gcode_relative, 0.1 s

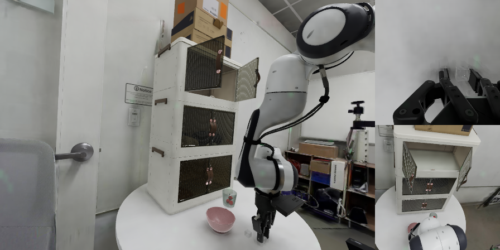R 429 -25 19, -1 0 -100, 0 100 0, 38. Camera 148 564 442, 82 -57 -2, -57 -82 7

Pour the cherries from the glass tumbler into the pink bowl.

G91 G1 X0.0 Y0.1 Z0.5
